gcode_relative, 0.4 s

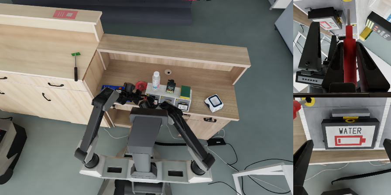R 427 -31 57, 83 -12 -55, -15 -99 -1, 93. L 443 22 115, 36 -76 -55, 59 -27 76, 16. Camera -152 -27 1104, 51 3 -86, 6 -100 -1

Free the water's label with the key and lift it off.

T1 G91 G1 X8.8 Y-1.6 Z-5.9 A0.0 B0.0 C0.0 S94.0
T2 G91 G1 X0.0 Y0.0 Z0.0 A0.0 B0.0 C0.0 S0.0
